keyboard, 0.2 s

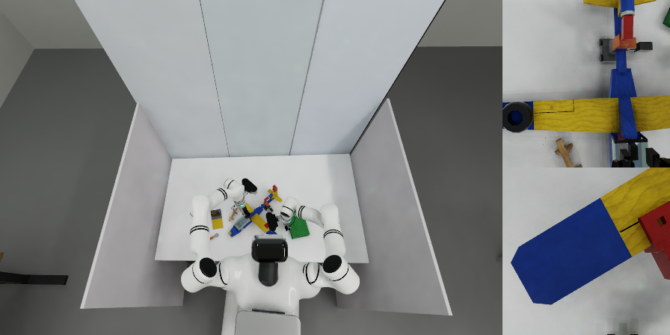R 170 1490 396, 9 100 2, -21 0 98, 16. L -60 1410 435, 12 98 -13, 65 -18 -74, 23. Camera 1522, -2 89 46, 100 2 0

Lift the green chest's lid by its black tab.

R> x3
